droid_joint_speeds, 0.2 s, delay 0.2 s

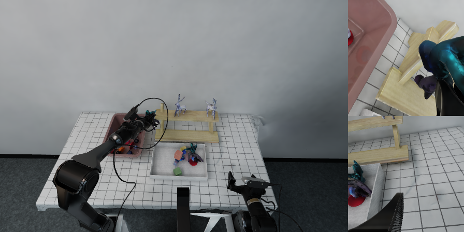R joints -3 2 0 1 25 7, 169 -307 148, 92 -5 -38, -10 -99 -11, 100. L joints -22 97 -67 9 12 -67, 454 125 205, 74 -27 -61, 28 -70 65, 11. Camera -103 14 882, 66 -2 -76, -2 -100 1

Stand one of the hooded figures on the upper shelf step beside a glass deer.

[0.00, 0.00, 0.00, 0.00, 0.00, 0.00, 0.00, 0.07, 0.01, 0.43, 0.53, -1.16, 0.82, 1.00]
